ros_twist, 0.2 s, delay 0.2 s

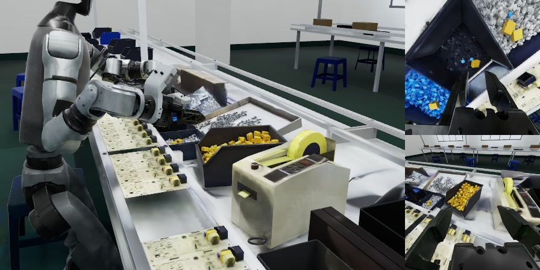R 238 -271 234, 87 40 -30, 41 -91 -4, 82. L 290 180 61, 0 -21 -98, -67 -73 16, 29. Camera 20 -1056 467, 29 90 -33, 95 -31 0

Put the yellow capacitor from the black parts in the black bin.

right_twist: {linear: {x: 0.000, y: 0.000, z: 0.000}, angular: {x: 0.00, y: 0.00, z: 0.00}}
right_gripper: {position: 0.082}
left_twist: {linear: {x: 0.001, y: -0.004, z: -0.040}, angular: {x: -0.03, y: -0.01, z: -0.04}}
left_gripper: {position: 0.025}
